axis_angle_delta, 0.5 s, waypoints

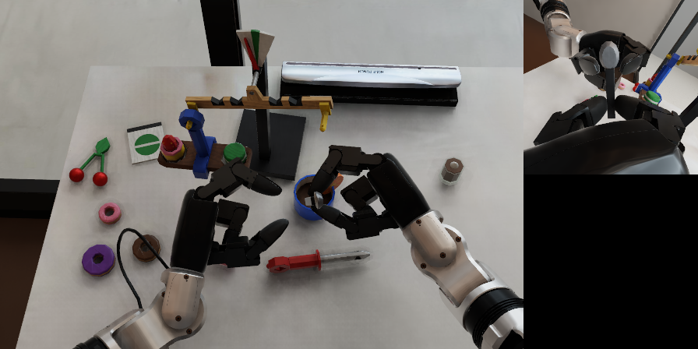R 310 -68 103, -7 98 -17, 89 14 43, 7, tips -12 72 122, -11 87 120, -48 37 56. L 290 -25 128, 10 -98 14, 88 15 45, 25, tips 22 69 121, 25 102 127, 51 42 48. Camera -3 -26 708, 50 2 -87, -2 -100 -4

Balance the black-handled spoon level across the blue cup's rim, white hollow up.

right position: 0.0 0.0 0.0; rotation: 0.70 -0.58 0.41 0.1; gripper: 0.0; index: 0.0 0.0 0.0
left position: 0.3 -3.9 0.6; rotation: 0.96 -0.12 -0.25 1.2; gripper: 2.2; thumb: 0.0 0.0 0.0; index: 0.0 0.1 0.0; middle: 0.0 0.0 0.0
